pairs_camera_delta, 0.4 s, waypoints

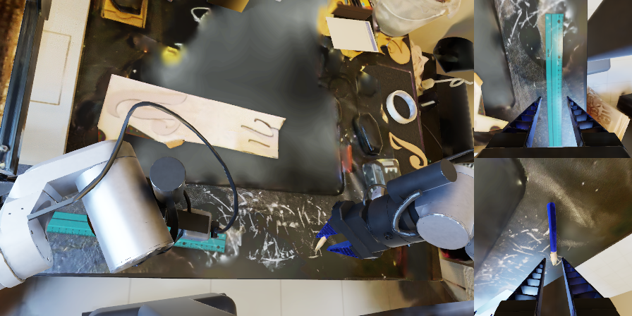R 186 174 765, -43 33 84, 65 76 3, 34. L -166 124 632, -12 30 95, -9 95 -31, 55. Camera 692, 35 -26 -90

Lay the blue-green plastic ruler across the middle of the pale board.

R: position x=-3 y=+2 z=+7 rotation rx=+0.1 ry=+0.1 rz=+0.0 grip=-34 | L: position x=-6 y=+5 z=+16 rotation rx=-0.2 ry=-0.1 rz=+0.0 grip=+1
